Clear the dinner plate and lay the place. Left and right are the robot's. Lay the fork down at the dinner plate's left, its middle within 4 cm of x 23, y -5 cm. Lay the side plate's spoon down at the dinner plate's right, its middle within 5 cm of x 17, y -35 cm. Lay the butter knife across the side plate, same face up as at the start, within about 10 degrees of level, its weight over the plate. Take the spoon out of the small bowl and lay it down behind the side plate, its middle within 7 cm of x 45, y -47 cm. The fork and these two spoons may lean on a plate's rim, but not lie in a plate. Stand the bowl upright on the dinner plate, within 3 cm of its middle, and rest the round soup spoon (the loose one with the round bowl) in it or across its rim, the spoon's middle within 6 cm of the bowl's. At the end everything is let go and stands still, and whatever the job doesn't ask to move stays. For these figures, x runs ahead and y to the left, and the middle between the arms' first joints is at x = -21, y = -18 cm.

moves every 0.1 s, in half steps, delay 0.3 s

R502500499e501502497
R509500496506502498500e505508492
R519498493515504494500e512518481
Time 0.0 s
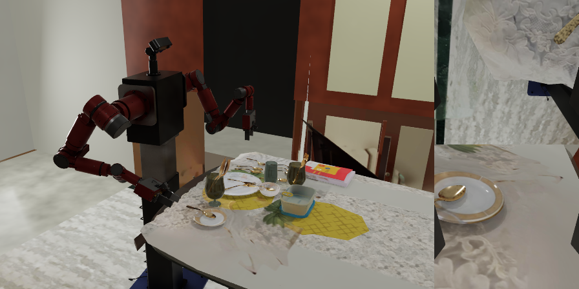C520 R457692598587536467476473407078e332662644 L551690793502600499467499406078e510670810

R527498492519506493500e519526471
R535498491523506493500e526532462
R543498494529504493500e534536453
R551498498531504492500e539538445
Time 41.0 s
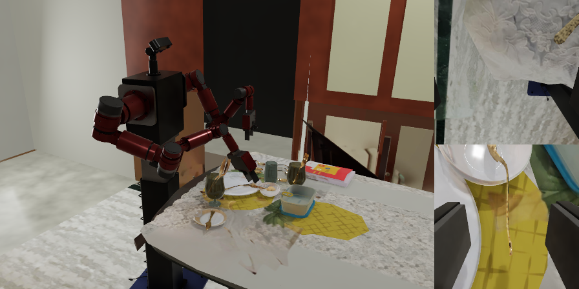C520 R544694651551586494539471413046e454645616 L551690793502600499467499406078e510670810

hold
R506510500497500499493
R512520498499500498493
R512524498500500500486
R512524498501500502486
R513524499501500502493
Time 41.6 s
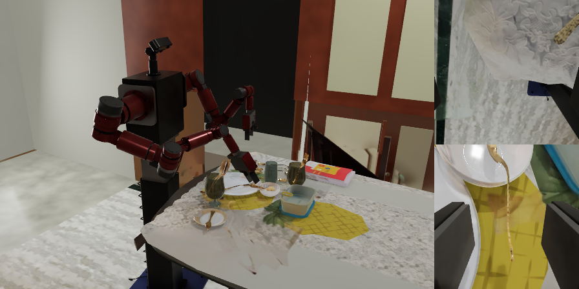C520 R545695651552585494539470413040e454645617 L551690793502600499467499406078e510670810

R515524499
R509516501500500500489
R504510500500500500493
R502504499500500500491
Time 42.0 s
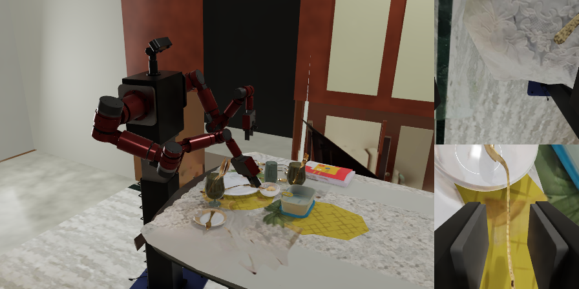C520 R548701651551586494539471413023e454646620 L551690793502600499467499406078e510670810

R500500500500500500494e504492494
R500500500500500500495e503492492
R500498496497500499495
hold
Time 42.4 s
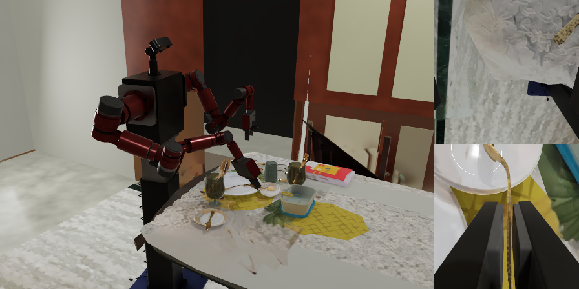C520 R549703651551586494539471413005e454646621 L551690793502600499467499406078e510670810

hold
hold
R500492500
R500482500
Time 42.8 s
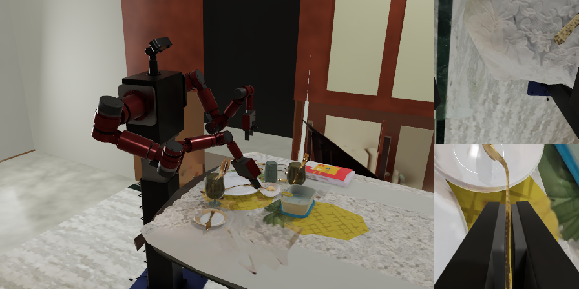C520 R549702651552585494539470413003e454645620 L551690793502600499467499406078e510670810

R502476499
R502472499
R502472499
R506478493506502498498
R510480486511506496498
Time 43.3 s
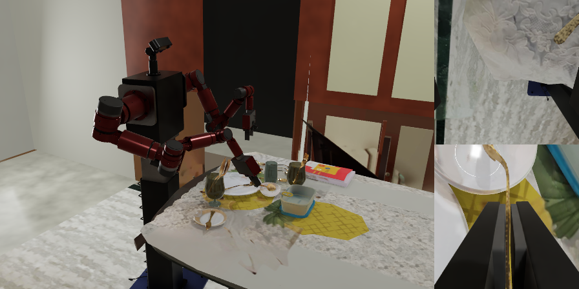C520 R549699651551586494539470413003e455643619 L551690793502600499467499406078e510670810

R506488487507506495498
R505488485507504495498
R506484483511506496498
R509482479511508494498
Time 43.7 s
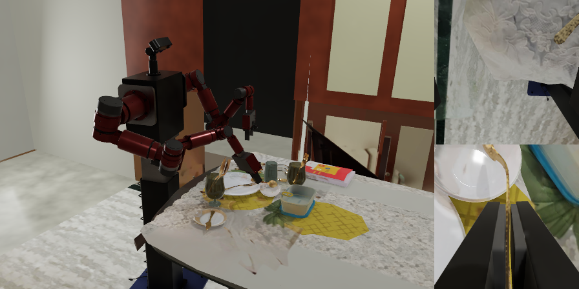C520 R550694649553585496536473411003e455642617 L551690793502600499467499406078e510670810

R508482482509506495498
R506482481509506495498
R507480480509506495498
R507482480509506495498
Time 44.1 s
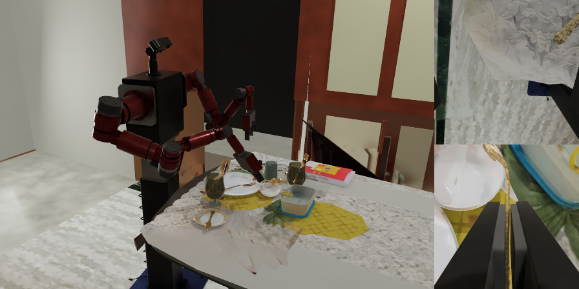C520 R552691646556583500531478408003e454643612 L551690793502600499467499406078e510670810

R507480480509506495498
R504484483507504495498
R504482483507506495498
R506482481509506495498
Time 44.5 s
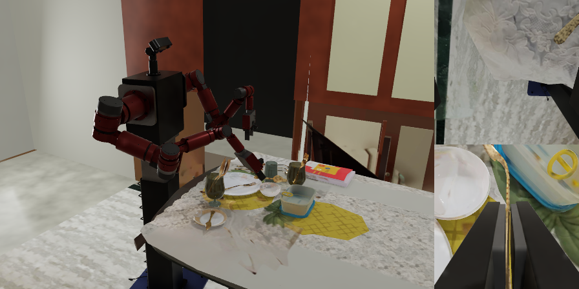C520 R553687642560580502527483405003e452643608 L551690793502600499467499406078e510670810

R506480481509504495498
R505480479507506495498
R503486486505504496498
R503484486505504496498
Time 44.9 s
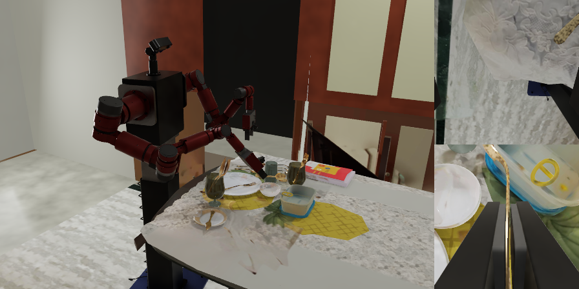C520 R554683638563577505522488403003e451644605 L551690793502600499467499406078e510670810

R504482481507506495498e492510495
R504484483507504495498e492512497
R500494496
hold
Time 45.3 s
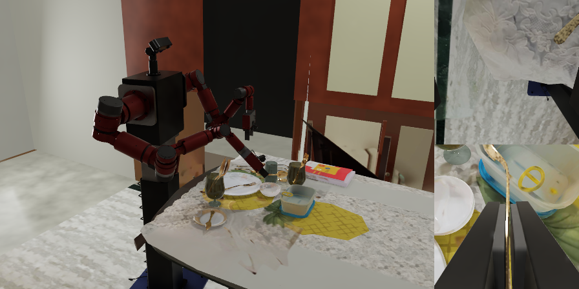C520 R555679634566575506518492402003e450644602 L551690793502600499467499406078e510670810

hold
hold
R504500488499502496498e496502495
R512504459495506491498e488504481
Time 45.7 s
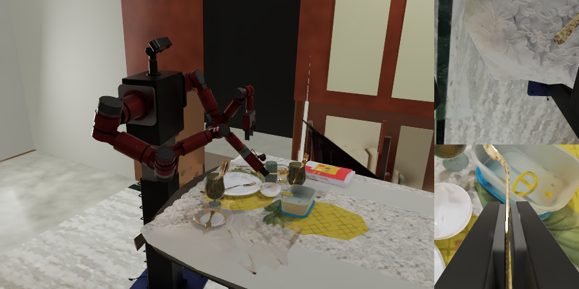C520 R555677633567574507517494402003e449645601 L551690793502600499467499406078e510670810

R518512425490510485498e476508466
R517518397485510478498e464512451
R509528381483508477498e452514441
R495538380480502480498e444512438
R477550389479496484498e437510436
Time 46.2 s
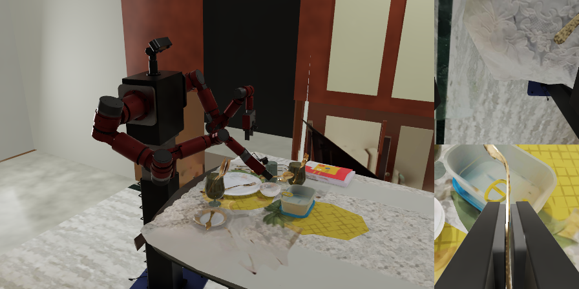C520 R559678622575567500511487402003e445647597 L551690793502600499467499406078e510670810

R462562405481492488498e432508438
R446574424483486494498e429506443
R436580443487482501498e432502451
R434576456491484505498e443498462
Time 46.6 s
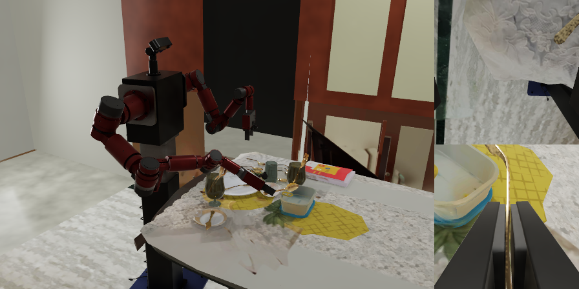C520 R557686600585553493510471405003e433649584 L551690793502600499467499406078e510670810

R442562471492488507498e455498472
R463540482496494506498e473498485
R486516492e489500493
R497502497
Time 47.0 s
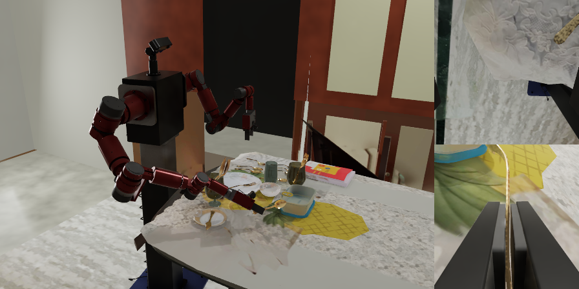C520 R545701590585552499522463410003e421649574 L551690793502600499467499406078e510670810

hold
hold
hold
R506510504500496506498
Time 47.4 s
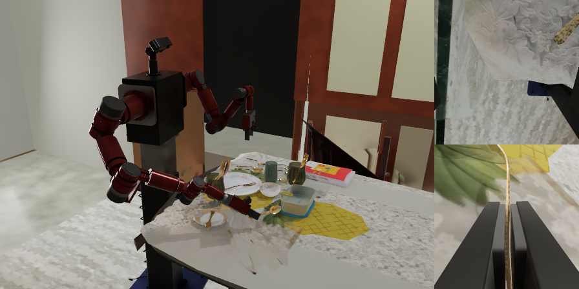C520 R542705589584554501524463410003e419649573 L551690793502600499467499406078e510670810

R512520508501494513498
R515518507499494513498
R514516508498494511498
R510512503498498505498
R504510500
R501510502
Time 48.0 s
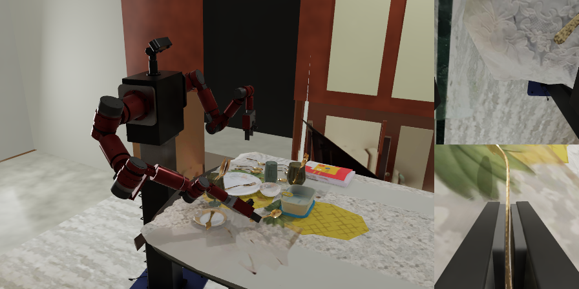C520 R543709590579561504531466411003e424643573 L551690793502600499467499406078e510670810

R500508500e495520508
R500504500500500500522e494518507
R498504505500500500522
R499502503500500500512
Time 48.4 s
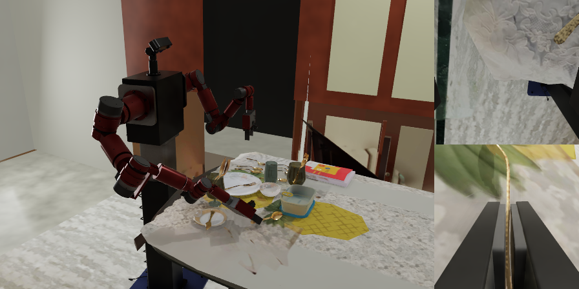C520 R544711590578562504532465412003e427643574 L551690793502600499467499406078e510670810

R501502502
hold
hold
R500494500500500500512
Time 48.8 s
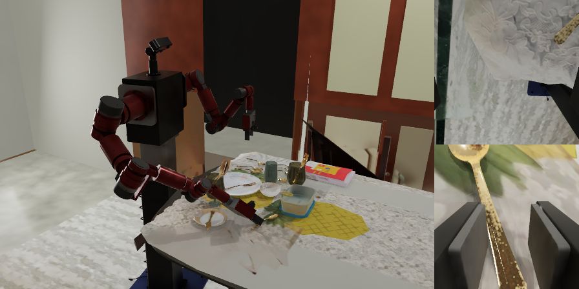C520 R544712591578562504532466412024e426645575 L551690793502600499467499406078e510670810

R500488500500500500512
R499478498500500500513
R499472498500500500510
R502478499
